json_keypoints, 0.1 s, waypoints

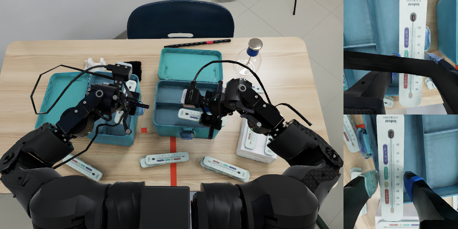R 278 -88 165, 12 29 -95, 97 -23 5, 30. L 317 139 190, 39 -5 -92, -22 -98 -3, 30. Camera -6 0 888, 37 0 -93, 0 -100 -1
{"right": {"points": [263.8, -123.8, 278.7, 253.4, -82.7, 163.7, 302.0, -94.3, 166.0]}, "left": {"points": [270.1, 145.5, 299.9, 311.4, 114.3, 188.8, 322.3, 163.5, 190.4]}}

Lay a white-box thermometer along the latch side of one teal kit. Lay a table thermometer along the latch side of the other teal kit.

{"right": {"points": [269.9, -105.0, 270.7, 256.9, -65.5, 155.8, 302.6, -71.5, 157.9]}, "left": {"points": [280.0, 146.0, 278.0, 323.5, 120.0, 166.8, 330.3, 165.8, 168.4]}}
